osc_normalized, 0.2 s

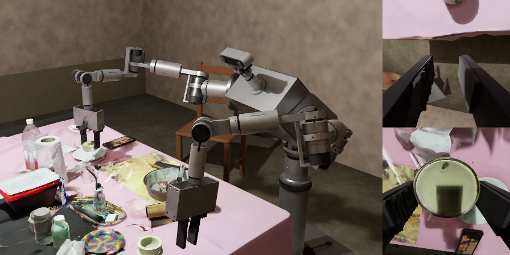R 778 -518 116, 2 1 -100, 44 -90 0, 69. L 825 429 181, 17 4 -98, -96 -22 -17, 30. Base. Camera 1324 1303 866, -47 -81 -34, -86 51 0

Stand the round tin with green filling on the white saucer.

[-0.101, -0.287, -0.124, -0.001, 0.004, -0.005, -0.56, 0.000, 0.000, 0.000, 0.000, 0.000, 0.000, 0.21, 0.000, 0.000, 0.000]
